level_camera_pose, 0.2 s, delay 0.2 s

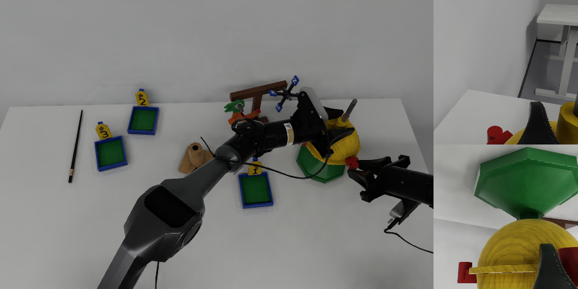R 326 677 339, -48 65 59, -78 0 -63, 29. L 282 601 419, 96 9 25, 25 0 -97, 44. Camera 782, 0 86 52, 100 0 0
R582669335452565559422500437029 L571650355596509525525500403044

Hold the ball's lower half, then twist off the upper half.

R582669335452565559422500437000 L571650355596509525525500403000
